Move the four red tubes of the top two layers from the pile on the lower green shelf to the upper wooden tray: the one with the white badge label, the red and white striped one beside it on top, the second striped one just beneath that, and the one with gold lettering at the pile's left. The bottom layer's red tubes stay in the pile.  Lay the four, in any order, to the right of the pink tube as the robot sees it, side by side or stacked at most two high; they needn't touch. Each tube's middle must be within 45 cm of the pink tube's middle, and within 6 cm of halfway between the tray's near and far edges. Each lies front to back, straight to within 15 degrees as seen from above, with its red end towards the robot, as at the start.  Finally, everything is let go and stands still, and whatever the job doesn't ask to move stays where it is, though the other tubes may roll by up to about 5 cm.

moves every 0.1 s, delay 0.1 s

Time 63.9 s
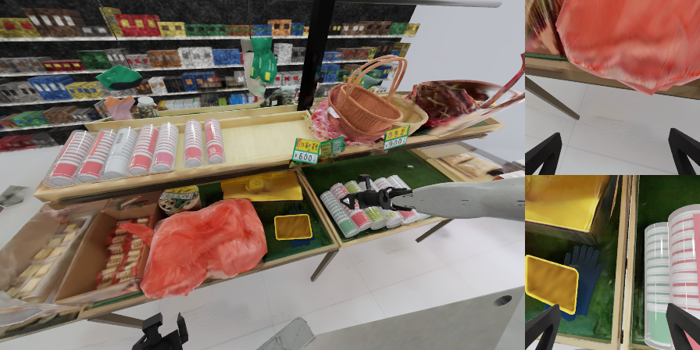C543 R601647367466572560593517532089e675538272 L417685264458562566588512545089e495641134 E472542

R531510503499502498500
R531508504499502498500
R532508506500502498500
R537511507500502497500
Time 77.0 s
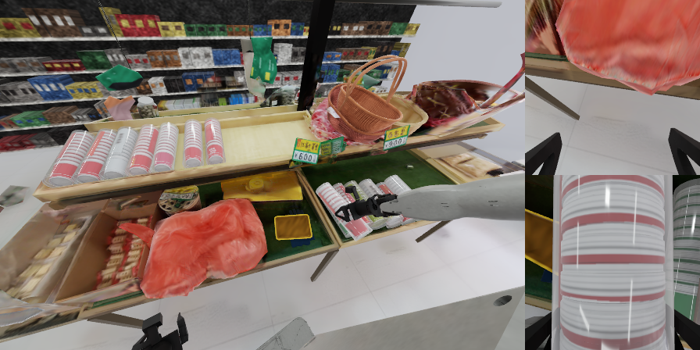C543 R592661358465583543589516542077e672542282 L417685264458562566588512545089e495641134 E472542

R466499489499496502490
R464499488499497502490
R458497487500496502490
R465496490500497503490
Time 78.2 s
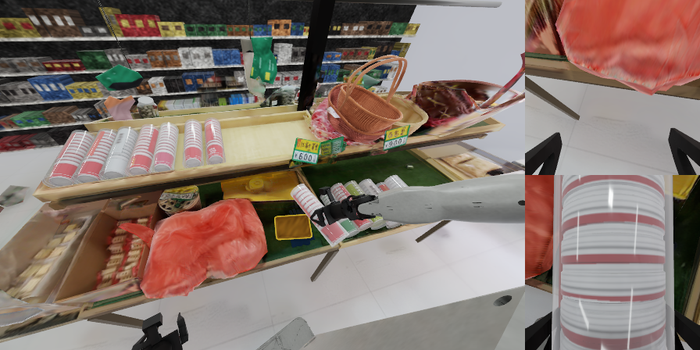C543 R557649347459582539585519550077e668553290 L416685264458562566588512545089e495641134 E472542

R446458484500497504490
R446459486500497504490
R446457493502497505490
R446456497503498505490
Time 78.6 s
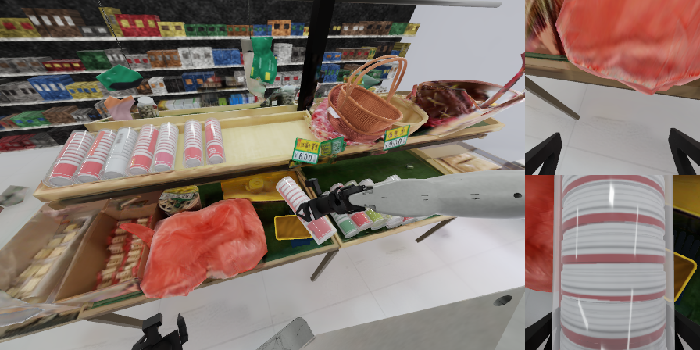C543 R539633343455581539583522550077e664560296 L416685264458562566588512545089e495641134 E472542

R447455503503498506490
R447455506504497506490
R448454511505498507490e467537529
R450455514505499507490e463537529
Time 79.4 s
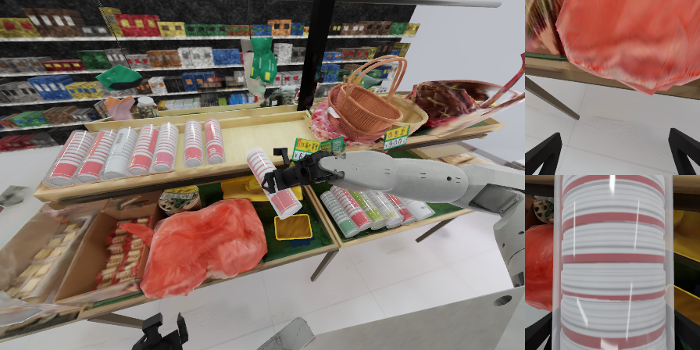C543 R505603353446572545581528552077e641581316 L416685264458562566588512545089e495641134 E472542

R462462528503499506490e464500526
R470471525502499504490e472494521
R475473525502499503490
R483477520503499503490
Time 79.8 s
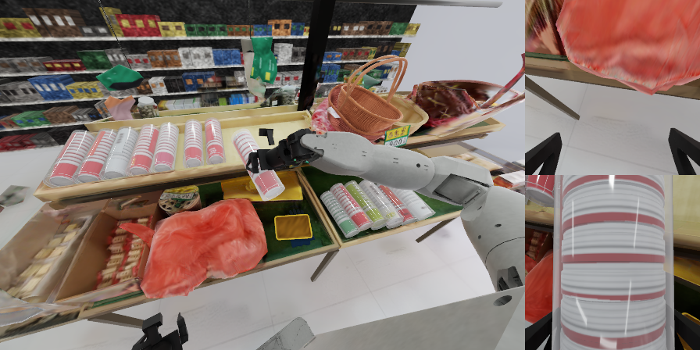C543 R493592364443567546579531552077e628583325 L416685264458562566588512545089e495641134 E472542

R484482520501500503490
R483487521499501502490e483492512
R483485532500503502490e480489514
R486482524501502503490
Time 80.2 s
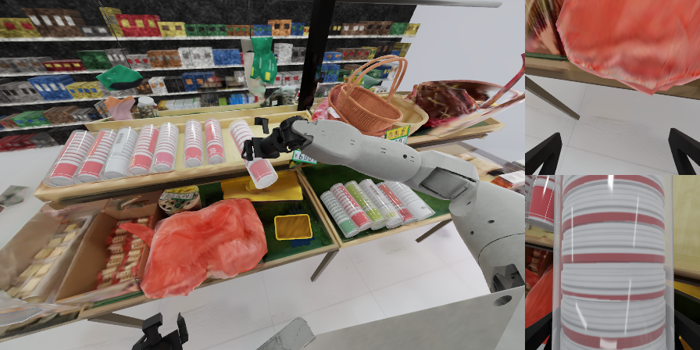C543 R489588374443567547580534550077e622581329 L416685264458562566588512545089e495641134 E472542

R485480524501502503490
R484487525500502502490
R482490533500503501490
R486491522e484491510
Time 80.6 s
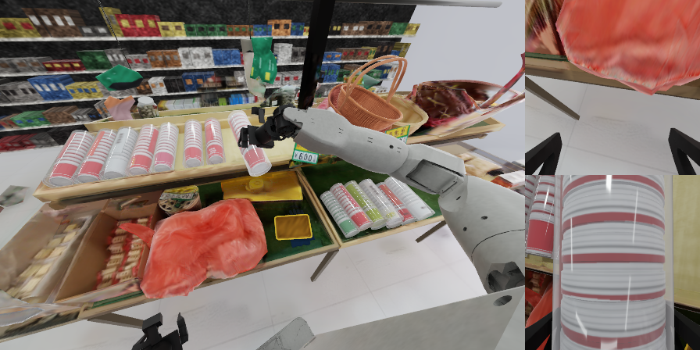C543 R485584385443566550582536545077e616580333 L416685264458562566588512545089e495641134 E472542

R484493521501501501490e483490510
R480491524500501502490
R481491536501504501490
R483494521
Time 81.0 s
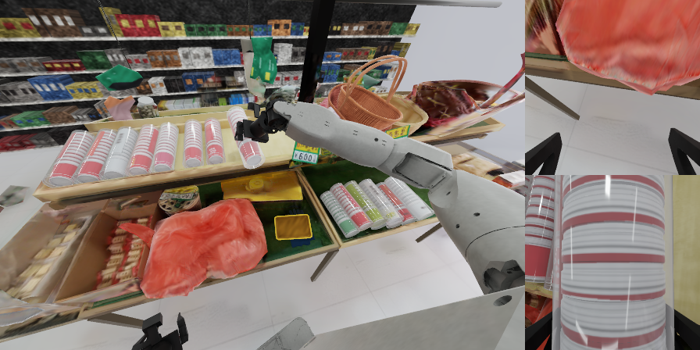C543 R480583399446566552584537540077e608578336 L416685264458562566588512545089e495641134 E472542

R480499516500500500490
R477502520498500500490
R476503531498502500490
R480500519
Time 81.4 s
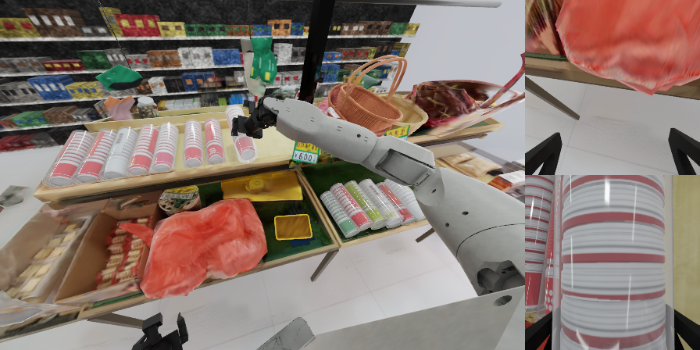C543 R474586409448568552585538536077e599578339 L416685264458562566588512545089e495641134 E472542

R479502516500500500490
R476506519499500500490
R477510529498502499490
R481505517
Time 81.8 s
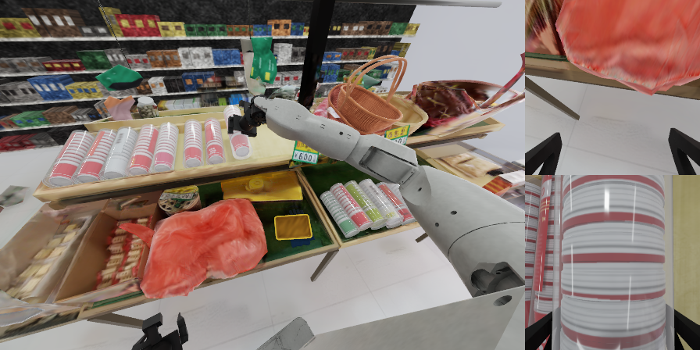C543 R469590417450570551586538533077e590579340 L416685264458562566588512545089e495641134 E472542

R484509509500500499490
R485512506500500499490
R490516510500501498490
R492515508500501498490
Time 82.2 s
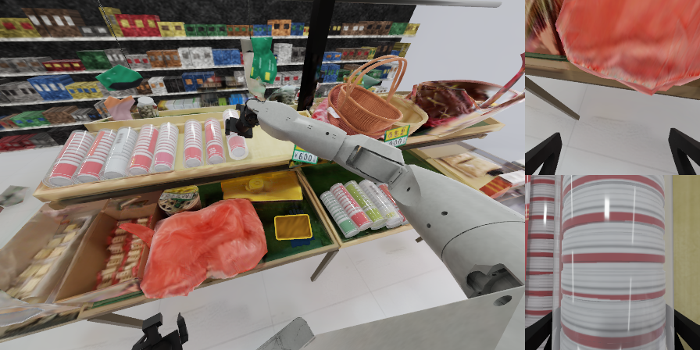C543 R466595423452572551588537530077e583579341 L416685264458562566588512545089e495641134 E472542

R490510504
R490504500
R492504498500499499490
R494505497
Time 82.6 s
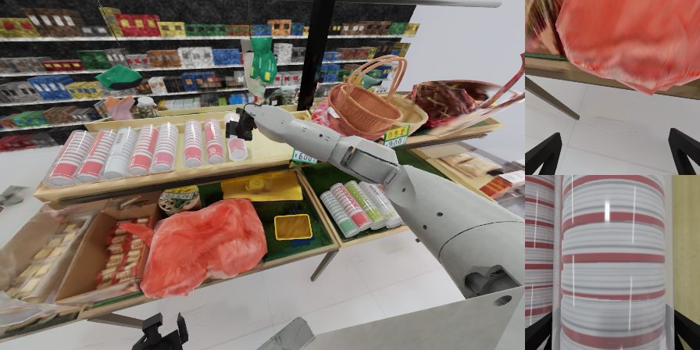C543 R465600425454573551589536528077e580580341 L416685264458562566588512545089e495641134 E472542

R494506497
R494506497501499499490
R494506498
R493506497501499499490
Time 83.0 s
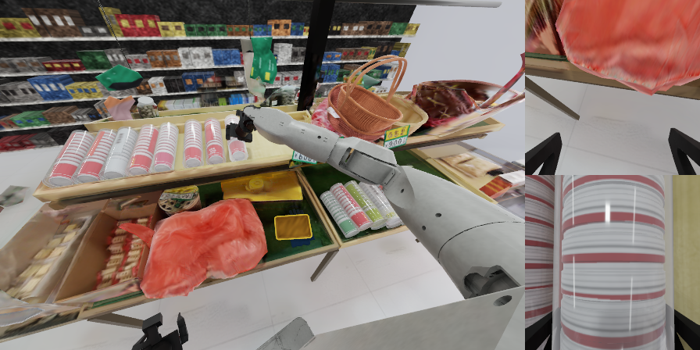C543 R465603426456574552590534528077e579581341 L416685264458562566588512545089e495641134 E472542

R494504497
R494504496
R494503496
R494503496
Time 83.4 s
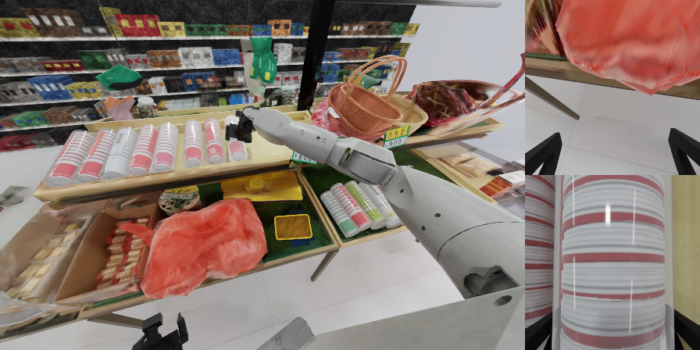C543 R465603426456573552590534528077e579581341 L416685264458562566588512545089e495641134 E472542

R494503496
R495502497
R498501498
hold
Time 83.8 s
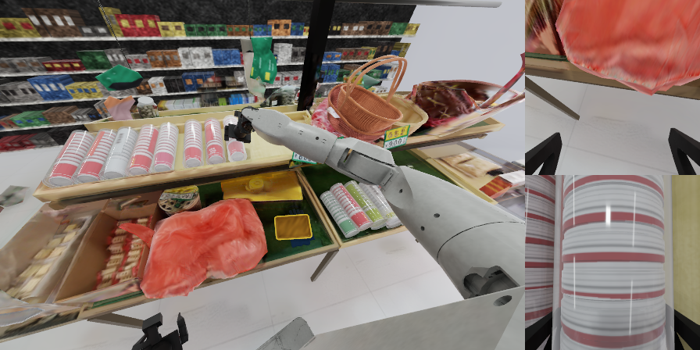C543 R463603425456573552590534529077e578581341 L416685264458562566588512545089e495641134 E472542

hold
hold
R500500500500500499514
R500500500500500499513
R500500500500500499510
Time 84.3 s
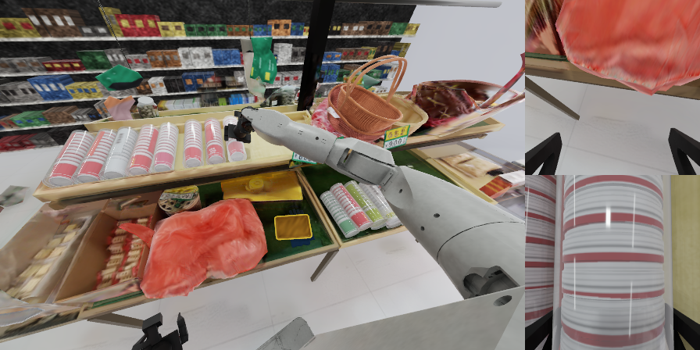C543 R463603425456573552590534529084e578581341 L416685264458562566588512545089e495641134 E472542

hold
hold
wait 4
R507494495
R513487491
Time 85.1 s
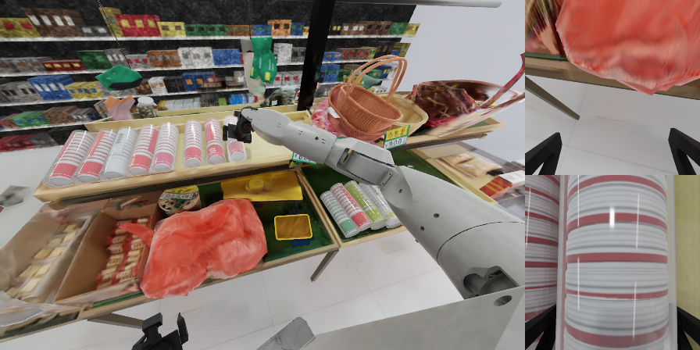C543 R463603425456573552590533529089e580581341 L416685264458562566588512545089e495641134 E472542

R519474482501498502500
R527466481502498503500
R528472476503497502500
R525484473504496501500
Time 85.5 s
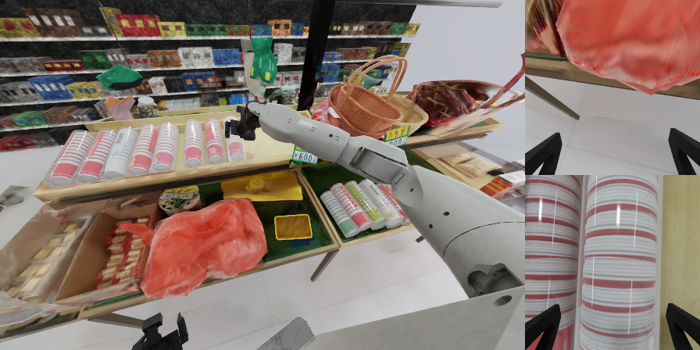C543 R469593417453572551588534533089e588580340 L416685264458562566588512545089e495641134 E472542

R521493468503495501500
R515500478501497501500
R514498478501497501500
R515496474502497501500
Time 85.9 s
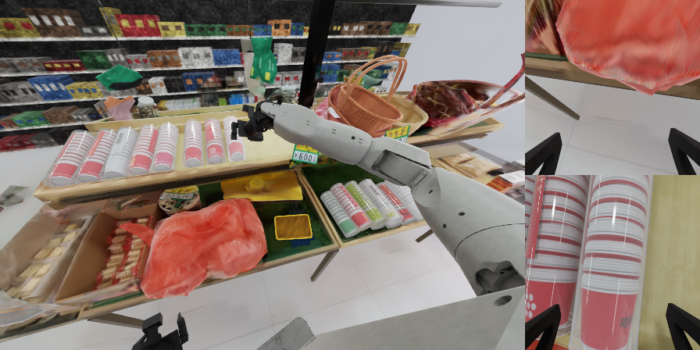C543 R476591407450570551586534538089e601579338 L416685264458562566588512545089e495641134 E472542

R516494464503495501500
R515497479502497501500
R517499481
R521501476
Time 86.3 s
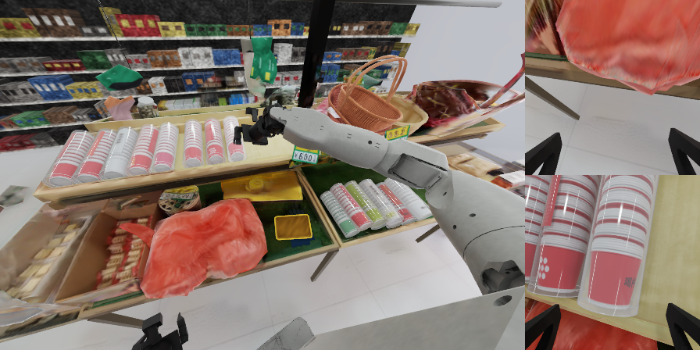C543 R482589396447567551584533543089e611579335 L416685264458562566588512545089e495641134 E472542

R521501465501499500500
R517501479e524491492
R519505483e524490491
R522506480
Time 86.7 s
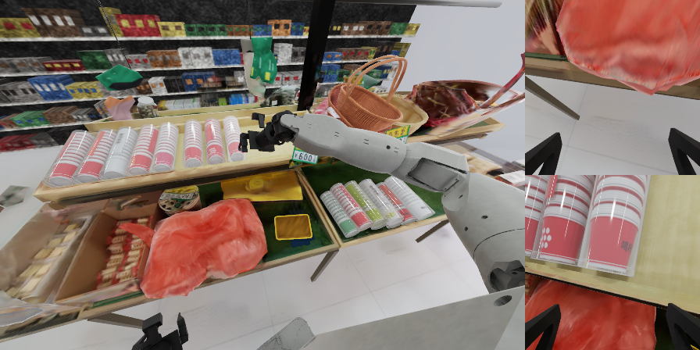C543 R487591386446568550583533545089e619578332 L416685264458562566588512545089e495641134 E472542

R524505472
R519505482
R520513484500502499500
R523515482
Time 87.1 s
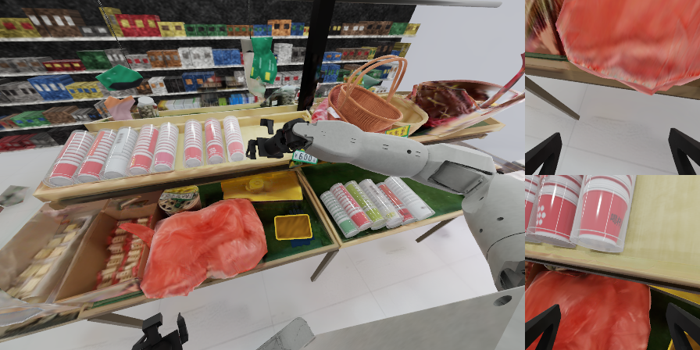C543 R495593379447567552584533544089e629575327 L416685264458562566588512545089e495641134 E472542

R524518473
R521514483
R522513488500502498500
R524515486
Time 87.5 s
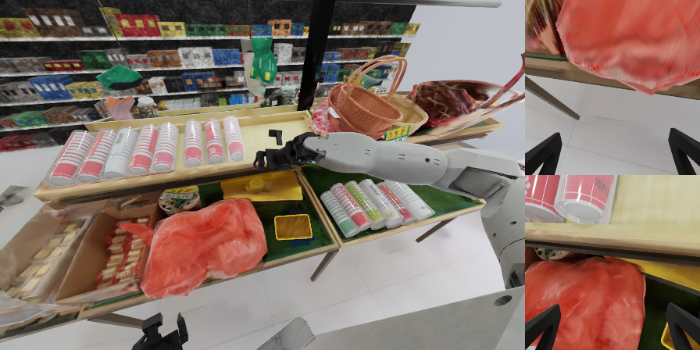C543 R502599371448568552584532543089e637574322 L416685264458562566588512545089e495641134 E472542

R526518478501501499500
R522516485
R524516490
R525516489500502499500
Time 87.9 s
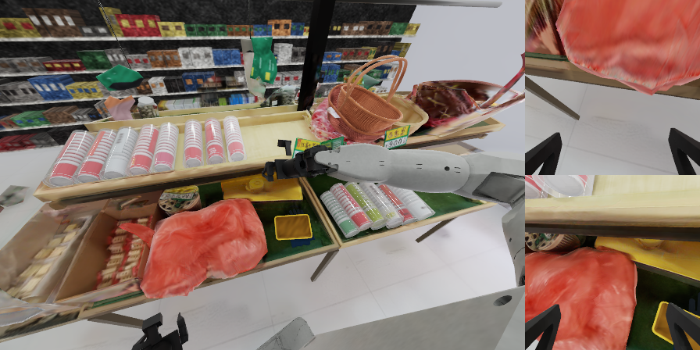C543 R510605364449568553585530543089e645572316 L416685264458562566588512545089e495641134 E472542

R529520484
R524516490
R525514495501501499500
R529515496501502499500
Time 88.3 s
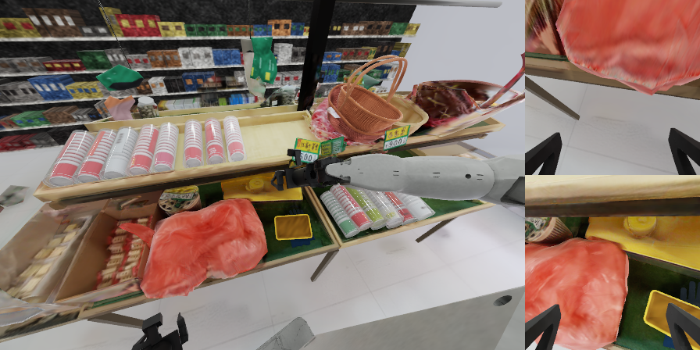C543 R519611360451569553586530542089e652569309 L416685264458562566588512545089e495641134 E472542

R534518494501502498500
R528515496500502498500
R526511499500501499500
R529512499501501499500
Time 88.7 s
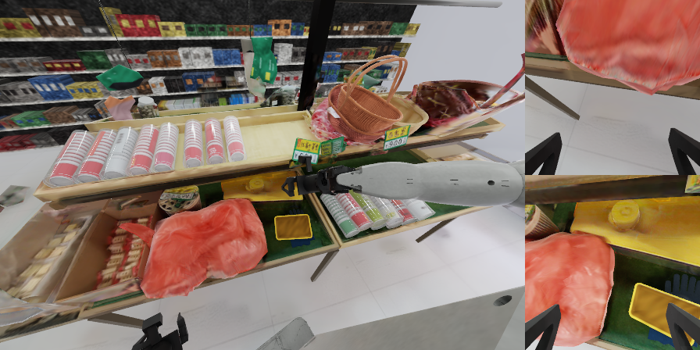C543 R530617359452569555587528540089e660563301 L417685264458562566588512545089e495641134 E472542

R536515499
R530513500500503498500
R528510501
R529510501501501499500
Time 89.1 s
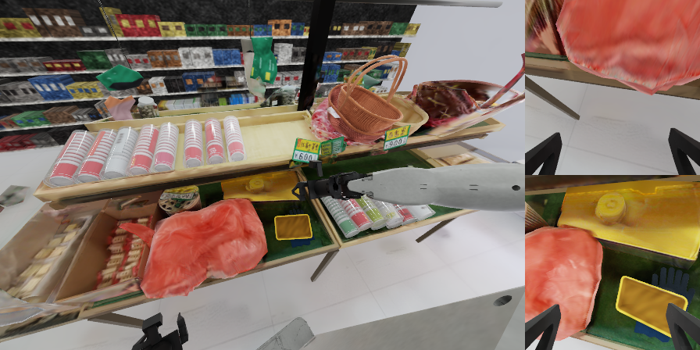C543 R540622359454569556588527539089e665558295 L417685264458562566588512545089e495641134 E472542

R536515501500501498500
R531511502500503497500
R528509504
R530510503501501499500
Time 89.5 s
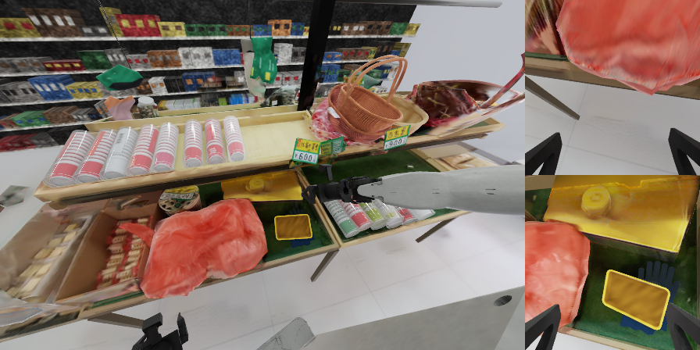C543 R551627359456570556589525538089e669551287 L417685264458562566588512545089e495641134 E472542

R537514503
R532511505501503497500
R528509505501502498500
R530511505501502498500
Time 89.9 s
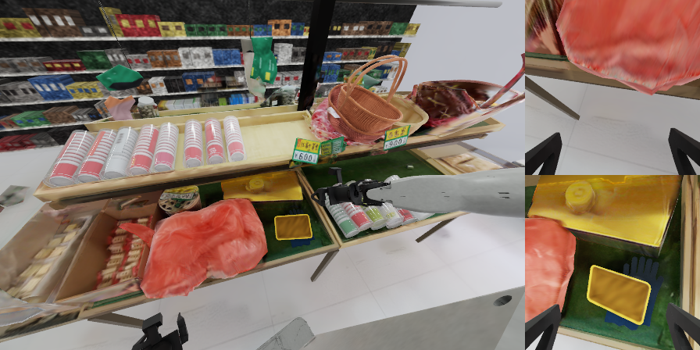C543 R563632360458570557590523537089e672546282 L417685264458562566588512545089e495641134 E472542

R535514504
R531510506500503498500
R528508507501502498500
R529511507
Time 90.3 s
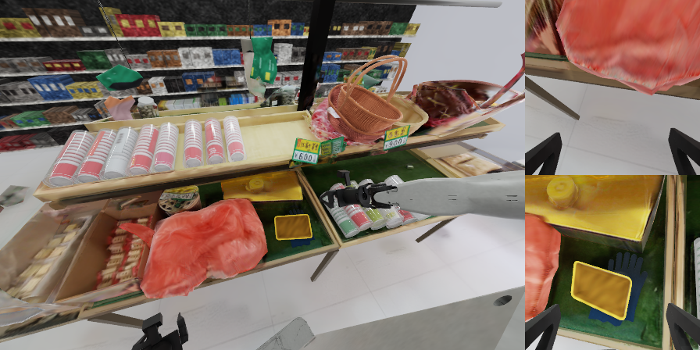C543 R573636361460571558591522535089e673543279 L416685264458562566588512545089e495641134 E472542

R534515506500501498500
R529512505500502497500
R527509507501502497500
R528512508501502498500
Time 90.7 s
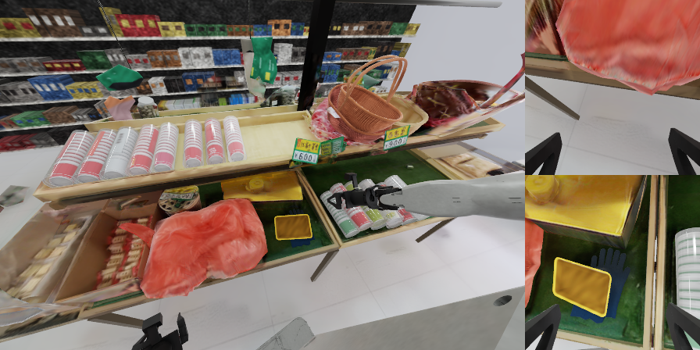C543 R583641363463572558592519534089e674541276 L417685264458562566588512545089e495641134 E472542

R534516509500502497500
R527512507500502497500
R524510507500502497500
R527513507500502497500e498494503
